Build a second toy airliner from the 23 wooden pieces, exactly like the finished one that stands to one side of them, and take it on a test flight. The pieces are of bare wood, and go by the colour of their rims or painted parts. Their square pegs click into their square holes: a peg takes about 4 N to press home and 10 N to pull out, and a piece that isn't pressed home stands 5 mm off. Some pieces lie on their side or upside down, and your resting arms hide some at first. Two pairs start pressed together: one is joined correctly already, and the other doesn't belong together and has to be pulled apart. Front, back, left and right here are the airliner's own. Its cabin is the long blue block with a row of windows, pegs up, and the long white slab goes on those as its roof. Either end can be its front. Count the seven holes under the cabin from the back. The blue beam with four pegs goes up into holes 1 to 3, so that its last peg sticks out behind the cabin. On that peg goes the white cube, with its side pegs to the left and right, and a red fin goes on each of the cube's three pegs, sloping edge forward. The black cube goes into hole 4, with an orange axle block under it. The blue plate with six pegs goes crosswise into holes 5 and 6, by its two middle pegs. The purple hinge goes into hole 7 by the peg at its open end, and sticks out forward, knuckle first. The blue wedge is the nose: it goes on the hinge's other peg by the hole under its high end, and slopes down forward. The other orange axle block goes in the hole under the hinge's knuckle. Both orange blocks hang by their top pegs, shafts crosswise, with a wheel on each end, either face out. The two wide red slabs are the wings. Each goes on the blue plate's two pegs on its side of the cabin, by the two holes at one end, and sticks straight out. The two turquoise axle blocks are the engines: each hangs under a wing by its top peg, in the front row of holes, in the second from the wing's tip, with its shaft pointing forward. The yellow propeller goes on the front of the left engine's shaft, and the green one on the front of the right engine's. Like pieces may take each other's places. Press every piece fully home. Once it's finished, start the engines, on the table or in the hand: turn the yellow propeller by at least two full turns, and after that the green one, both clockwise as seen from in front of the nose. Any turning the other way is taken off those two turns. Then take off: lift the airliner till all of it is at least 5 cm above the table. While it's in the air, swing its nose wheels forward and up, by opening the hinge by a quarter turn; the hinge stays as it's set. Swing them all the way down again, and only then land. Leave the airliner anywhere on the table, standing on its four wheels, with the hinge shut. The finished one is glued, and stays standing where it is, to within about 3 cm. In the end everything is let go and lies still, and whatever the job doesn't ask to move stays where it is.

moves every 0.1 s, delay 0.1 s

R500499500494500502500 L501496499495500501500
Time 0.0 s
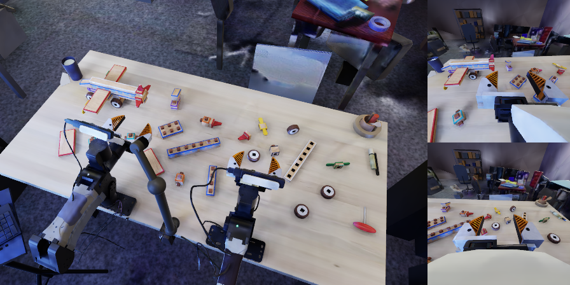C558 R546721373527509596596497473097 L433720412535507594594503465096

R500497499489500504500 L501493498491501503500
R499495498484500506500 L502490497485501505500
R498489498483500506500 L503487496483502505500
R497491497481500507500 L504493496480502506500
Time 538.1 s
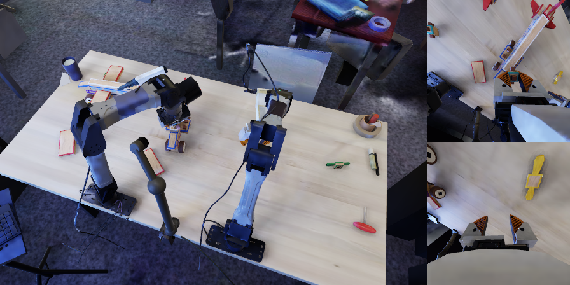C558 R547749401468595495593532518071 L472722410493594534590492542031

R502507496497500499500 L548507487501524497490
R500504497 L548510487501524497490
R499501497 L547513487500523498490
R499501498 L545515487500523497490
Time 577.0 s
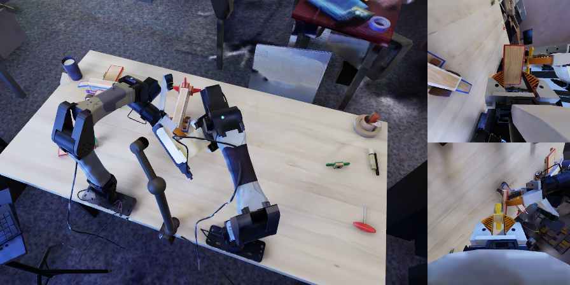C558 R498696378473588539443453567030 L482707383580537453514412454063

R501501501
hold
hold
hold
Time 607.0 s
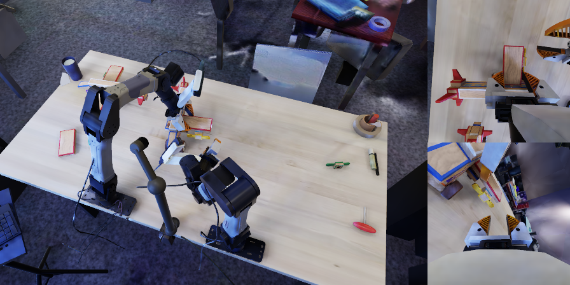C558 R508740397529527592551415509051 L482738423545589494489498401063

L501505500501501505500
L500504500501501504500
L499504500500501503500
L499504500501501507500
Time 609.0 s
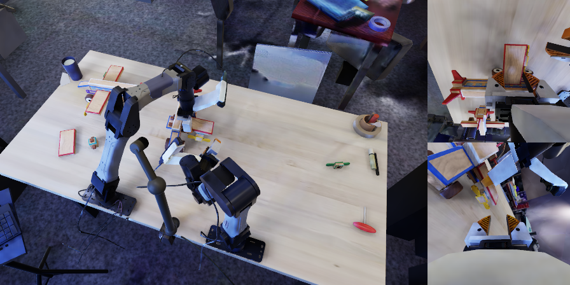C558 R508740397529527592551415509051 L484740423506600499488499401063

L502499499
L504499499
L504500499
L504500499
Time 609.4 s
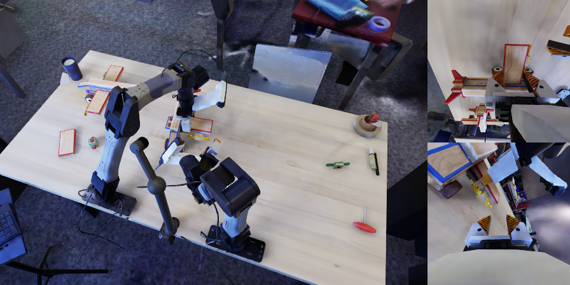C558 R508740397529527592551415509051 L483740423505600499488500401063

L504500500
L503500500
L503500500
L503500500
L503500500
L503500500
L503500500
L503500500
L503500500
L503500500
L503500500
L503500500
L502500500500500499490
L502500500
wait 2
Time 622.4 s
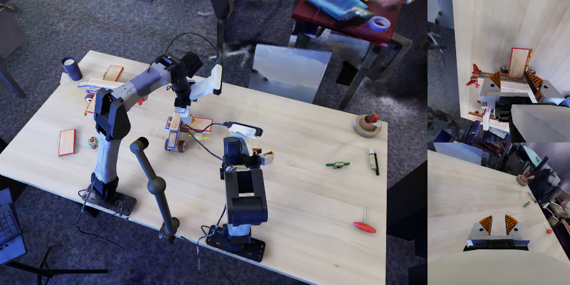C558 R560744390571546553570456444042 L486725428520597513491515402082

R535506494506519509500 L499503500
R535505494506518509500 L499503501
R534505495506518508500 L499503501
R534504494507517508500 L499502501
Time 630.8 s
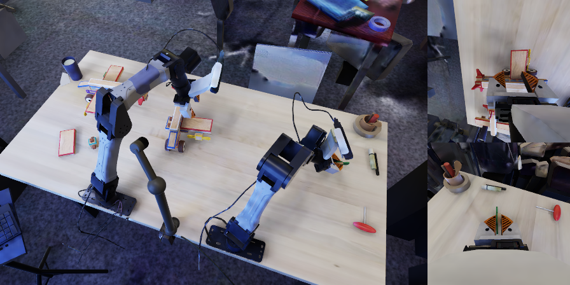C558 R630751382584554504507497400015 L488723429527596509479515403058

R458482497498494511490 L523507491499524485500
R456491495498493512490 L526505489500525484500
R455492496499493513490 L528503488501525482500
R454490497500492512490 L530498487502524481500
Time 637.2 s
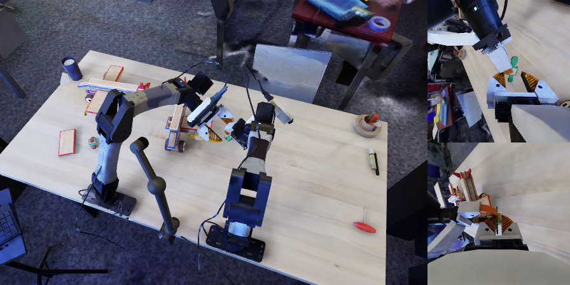C558 R521726399456574551570564469015 L520728402570563467430555455058

L504502500
L502502501
hold
hold
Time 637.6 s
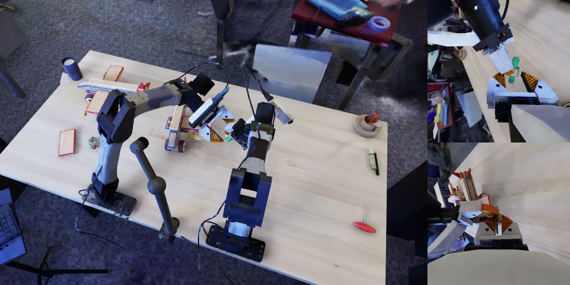C558 R521727399456574551570564469015 L521728402571563468430555455058

hold
L500501500500500500460
L500501499500500500460
L499501499500500500460
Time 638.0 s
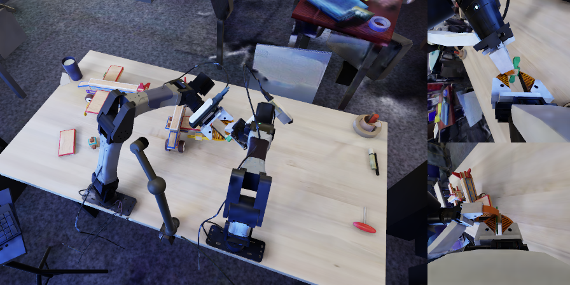C558 R521727399456574551570564468015 L521729402571563468430555455035

L500500499500501500470
L500500499500500500470
L500500499500501500470
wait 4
R500500499500500500521
R500500499500500500521
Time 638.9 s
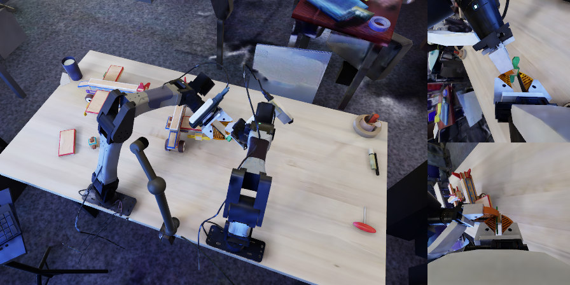C558 R522727399456574551570564468016 L521729402571563468430555455030

R500500499500500500518
hold
L499498500
L500498500
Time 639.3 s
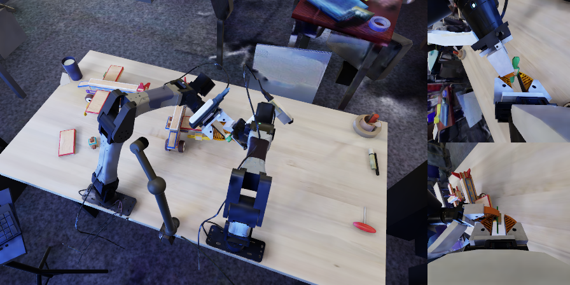C558 R521727399456574551570564468035 L521729402570564468429555455030

R503495497 L500498500
R506490494 L500498500
R509485490
R511478488502500499500
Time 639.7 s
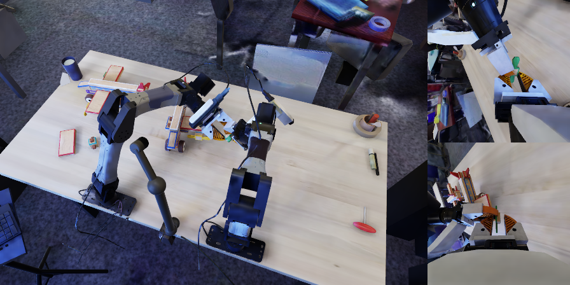C558 R523727397456575550570563467035 L521729402570564468429555456030

R510475487
R509475486
R512484494502499498500
R515493501502499497500
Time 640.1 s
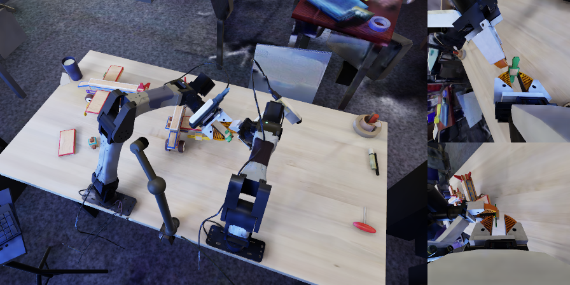C558 R528720395459575552571562467035 L521729402570564468429555456030

R517500507502498495500 L500504497502499505490
R520504512502499494500 L501509494504498510490
R523508514502499493500 L499517491506498516490
R524510515502500493500 L496526489508497520490
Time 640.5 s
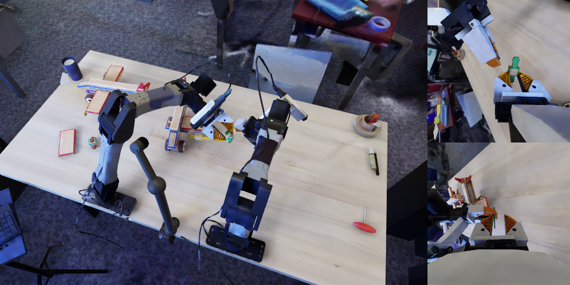C558 R532720396462576553574559468035 L522729400568566468427554457030

R528509518504500492500 L490534490508497524490
R530508522505500491500 L484541491509496527490
R533509523505500490500 L480542492510497528490
R535511524505500489500 L476540492512498528490
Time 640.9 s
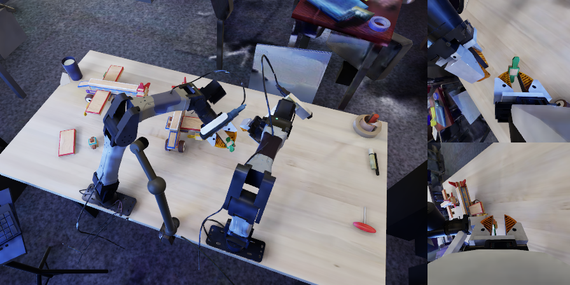C558 R539723399467577554577555468035 L522735395554580474418543462030

R536512524505500489500 L473537494513499527490
R537512523505501489500 L470535495513499527490
R538512523506501489500 L468534497514500527490
R538511522506501489500 L466532498514500526490
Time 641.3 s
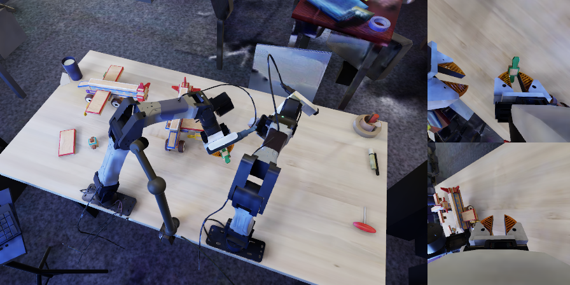C558 R549728405474579556581549469035 L517744390534592482409527468030

R529507518505500491500 L472524501511500520490
R519502514504500494500 L472522503511500519490
R511499510504499496500 L471521503511500518490
R508498508503499497500 L471523502510501518490
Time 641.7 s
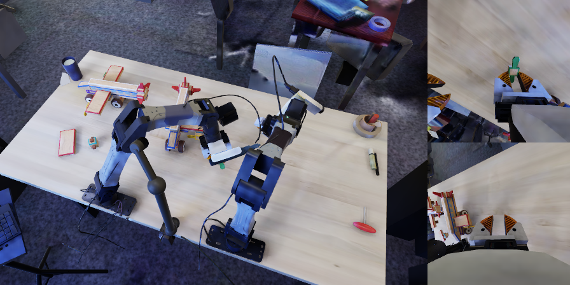C558 R555730408479579558584545469035 L512749388519598491405515472030

R507499507502500498500 L475520501508500515490
R506500506 L477522502506500513490
R505501505 L478523503504499512490
R503501503 L480524502503499511490
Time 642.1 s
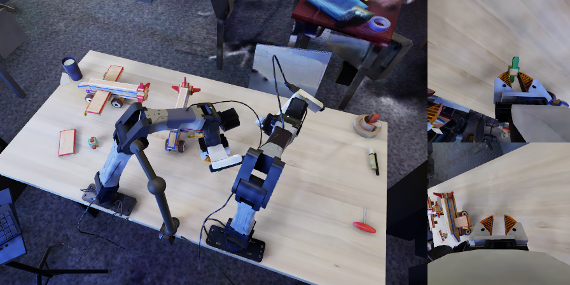C558 R556730409480578559585544471035 L509751388511599497404510475030

R502501502 L482523501503499510490
L482522500503499509490
L484521500503500508490
L486520501503500507490
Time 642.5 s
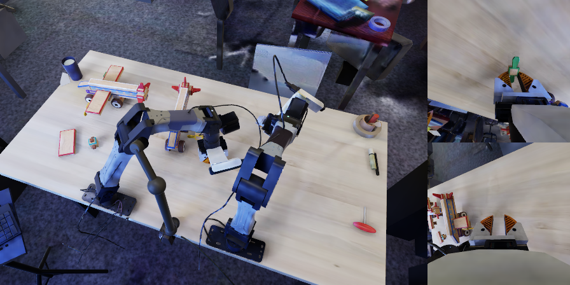C558 R557730410481578560585544471035 L507755388506600498403506475030

L488517502503500507490
L488515502503499506490
L488513502502499506490
L488512501502499506490
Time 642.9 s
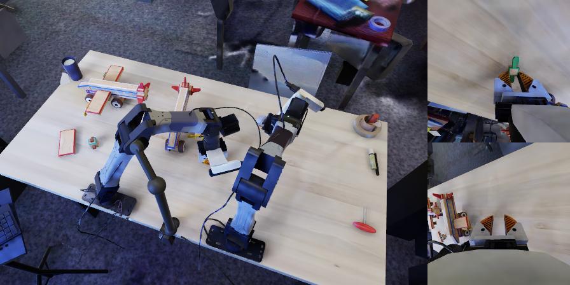C558 R557730410481578560585544471035 L506756388505600499403505475030

L488511501502499506490
L488511501502499506490
L489510501502500505490
L492508501501500504490
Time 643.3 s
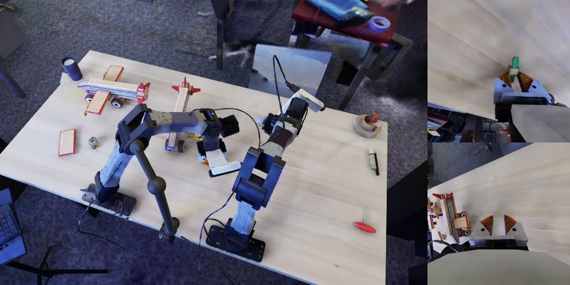C558 R557730410481578560585544471035 L505758388503600500403503475030

L496503501
hold
hold
hold
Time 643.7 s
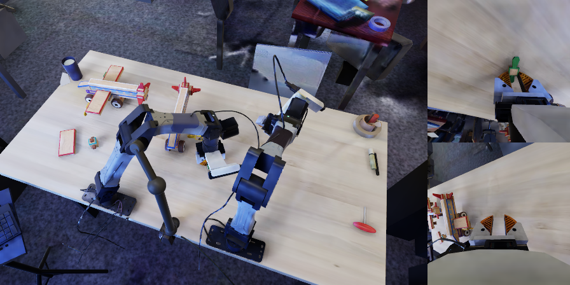C558 R557730410481578560585544471035 L503760388500600501403500475030

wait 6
L502499500
L502499500
L502499500
L502499500
L502499500
hold
hold
hold
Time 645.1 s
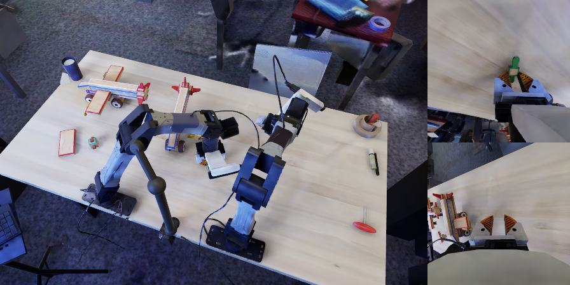C558 R557730410481578560585544471035 L503759388500600501403500475030

hold
L500500499500500500522
L500500499500500500522
L500500500500500500520
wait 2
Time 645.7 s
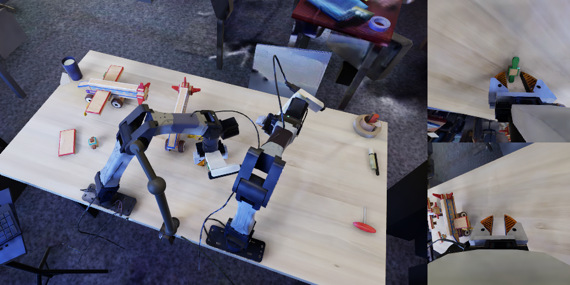C558 R557730410481578560585544471035 L503759388500600501403500475050

hold
L500488500
L500477500
L493459498500495499500
L484447496499490498500
L469440496499483498500
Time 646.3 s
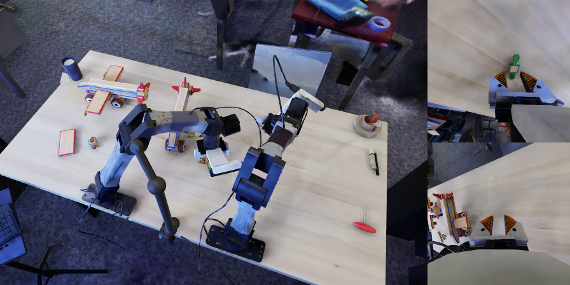C558 R557730410481578560585544471035 L504754388500600501404500473050

L462434499500478496500
L458440504501474495500
L453452507500472496500
L450468508499471499507
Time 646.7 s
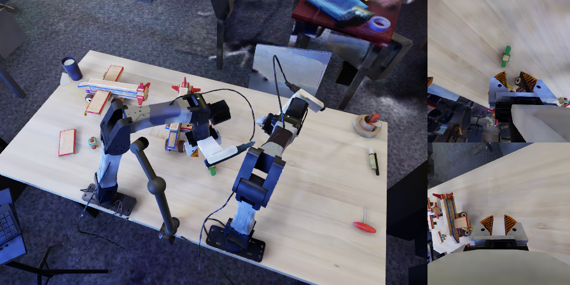C558 R557730410481578560585544471035 L496735388506600503410507456050

L452477508499472499507
L456482509499472499500
L458482510500473498500
L460484512501472497500
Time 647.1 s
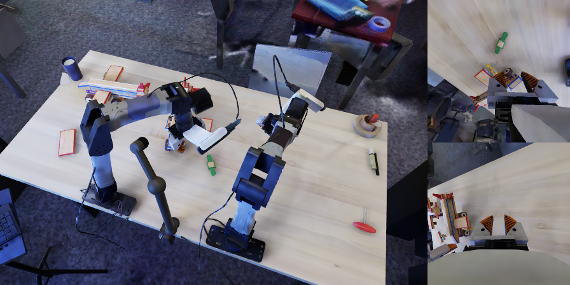C558 R557730410481578560585544471035 L483727391506600504426508433056

L460486512501472497500
L460488513502472497500
L460490514502472497500
L460492514502472498500
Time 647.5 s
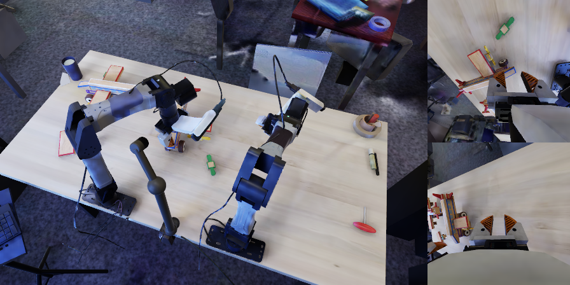C558 R557730410481578560585544471035 L472723395508599507447510416056

L461493515502471498500
L462495515503471498500
L461496514503472499500
L461497514503472499500
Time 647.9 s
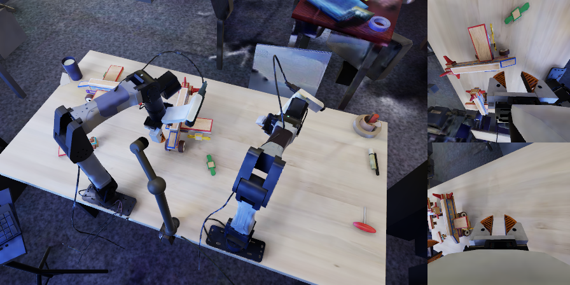C558 R557730410481578560585544471035 L461721400508599509472511405056

L462497515503472499500
L462499515503471499500
L462500514503471499500
L462501513503472499500
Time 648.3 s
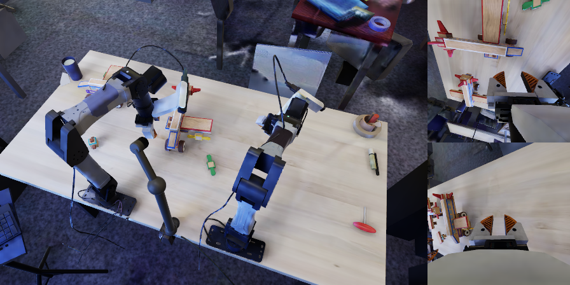C558 R557730410481578560585544471035 L450720404507599512500512401056

L462502512503472499500
L462502512503472500500
L463503512504472500500
L464503512504472500500
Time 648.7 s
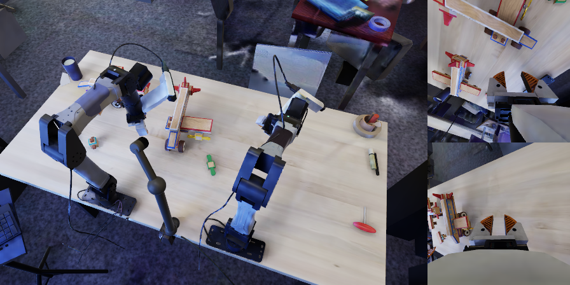C558 R557730410481578560585544471035 L440721407504599512528511405056

L463504512504472499500
L463504512504471499500
L463505512504472500500
L464506511504472500500
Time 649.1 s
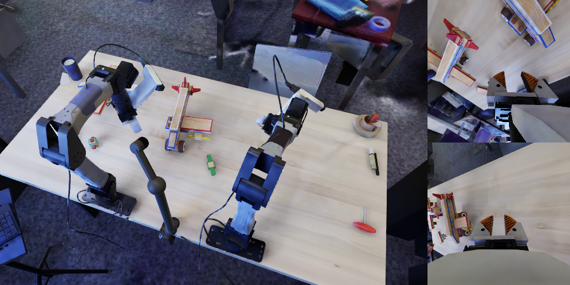C558 R557730410481578560585544471035 L429722410502599512554510416056

L464506510503472500500
L463507509503472500500
L463508508503472500500
L463511506502472500500
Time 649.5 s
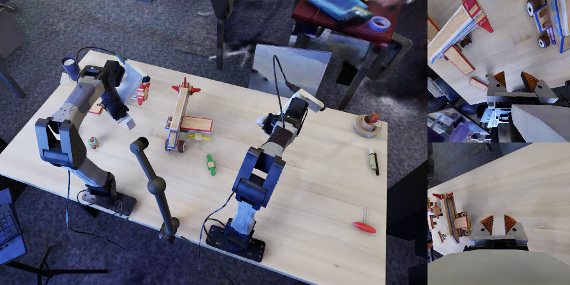C558 R557730410481578560585544471035 L419724413499599512575509435056

L463512506501472500500
L463513505501472500500
L463515504500472500500
L463518502499473500500
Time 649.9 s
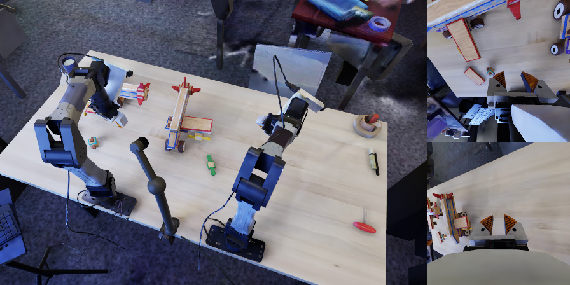C558 R557730410481578560585544471035 L408727414497599511591507458056

L463519502499473500500
L464520500499473500500
L464520499499473499500
L465522498498473498500
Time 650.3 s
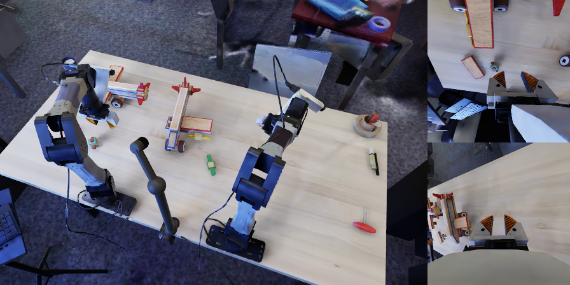C558 R557730410481578560585544471035 L397732414496600507599505484056

L466524497498473498500
L470525496498475498500
L475524495499478498500
L480520496499481498500
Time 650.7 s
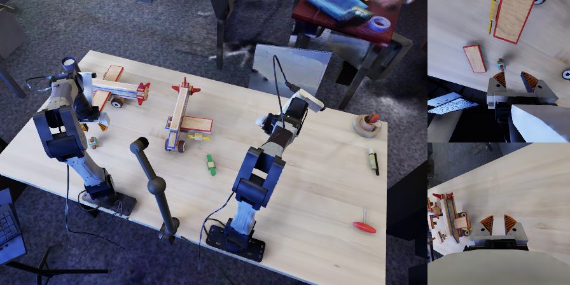C558 R557730410481578560585544471035 L387738412497600503599502511056

L486515498500487499500
L490514498500490500500
L492515497500492500500
L491515496500493500500
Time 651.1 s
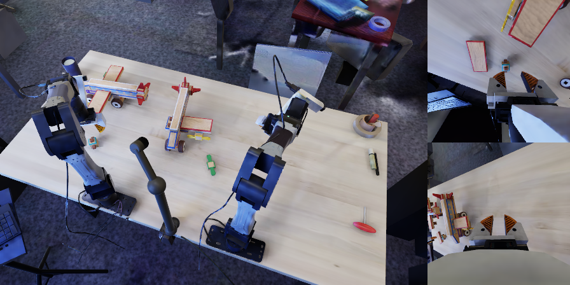C558 R557730410481578560585544471035 L383742412499600502597501523056

L491515496499493500500
L492514497499494500500
L492514497500494500500
L492514496500494500500
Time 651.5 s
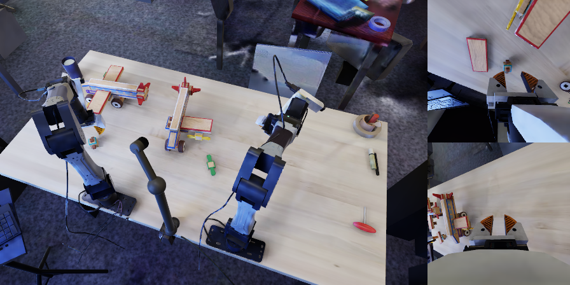C558 R557730410481578560585544471035 L382745412500600501596500528056

L493512495500495500500
L494509497500496500500
L496507497
L496506497
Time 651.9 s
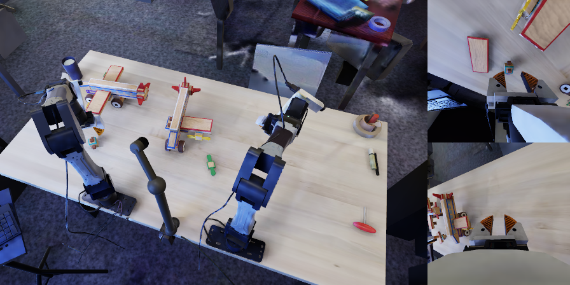C558 R557730410481578560585544471035 L381746411500600502595499531056

L496506496
L496505496
L497504497
L498502499
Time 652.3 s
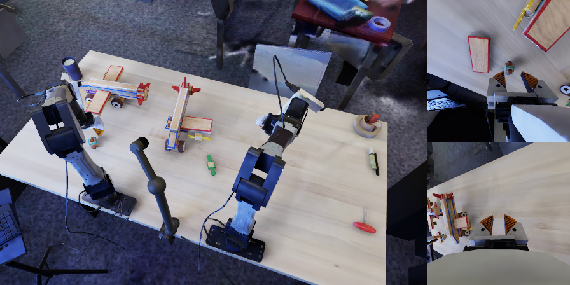C558 R557730410481578560585544471035 L380747411500600502594499533056

L499502499
hold
hold
hold
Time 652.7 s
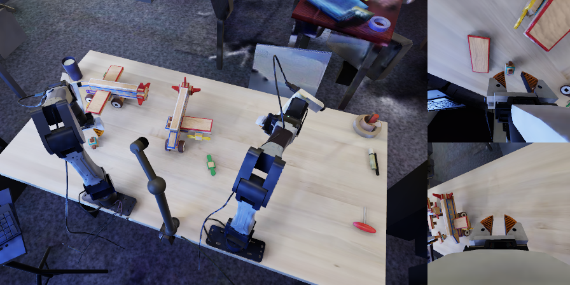C558 R557730410481578560585544470035 L380748411500600502594499533056

hold
L499508499
L498515499499501500500
L498519499
L498514501
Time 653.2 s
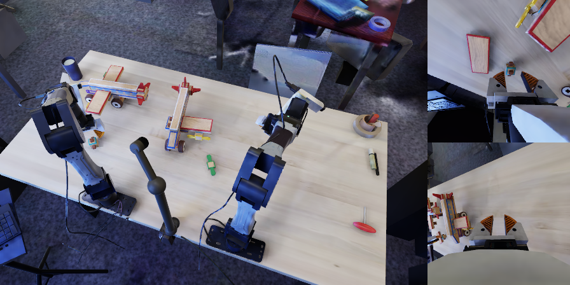C558 R557730410481578560585544471035 L380751410501600501594499534056

L498510503
L498508504
L499509503
L499510501
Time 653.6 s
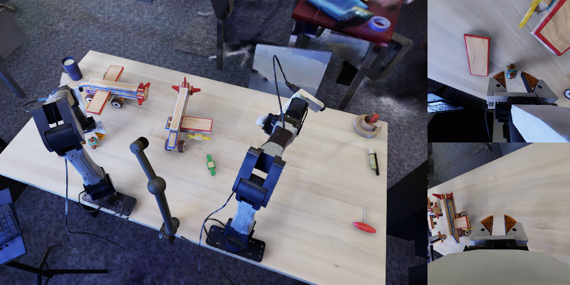C558 R557730410481578560585544470035 L380754410501600501594499534056

L499510501
L499510502
L499508502
L499505502
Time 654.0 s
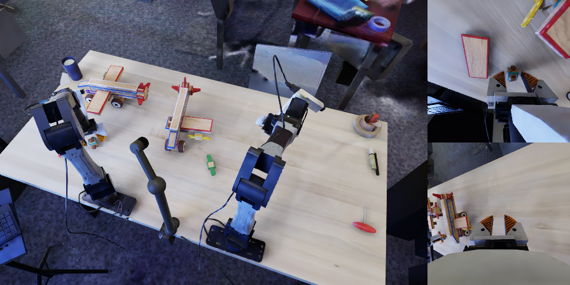C558 R557730410481578560585544470035 L380758410501600501594499534056

L499502502
hold
hold
hold
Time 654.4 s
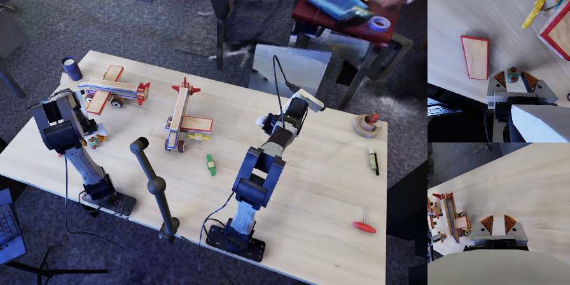C558 R557730410481578560585544470035 L379758411501600501594499534056

hold
L500500499500501500460
L500500499500501500460
L500500499500500500460
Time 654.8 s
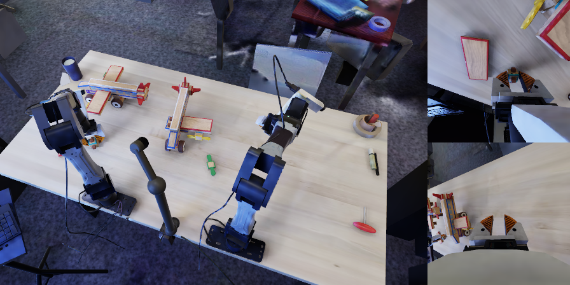C558 R557730410481578560585544470035 L379759411501600501594499533035

L500500500500500500470
L500500499500500500470
L500500500500500500470
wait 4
L502487498500501501490
L504474497499503501490
L514470492497508501490
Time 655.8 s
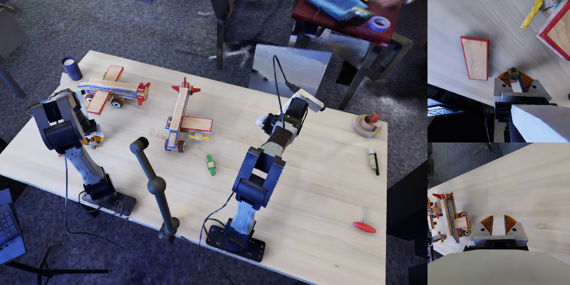C558 R557730410481578560585544470035 L380758410501600500595499533031

L522468492497513503490
L532475492497518503490
L537481491496520503490
L538487490496521503490
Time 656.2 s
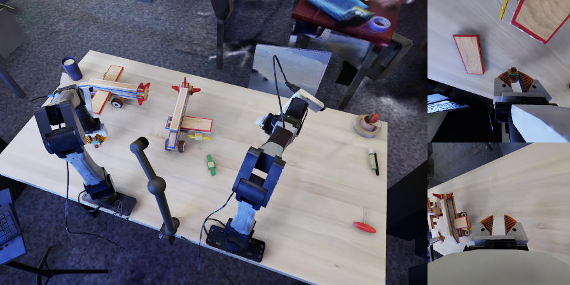C558 R557730410481578560585544470035 L387752408499600497598501520031

L539491489496521503490
L539493489497521503490
L538493490499520503490
L537493491500519502490
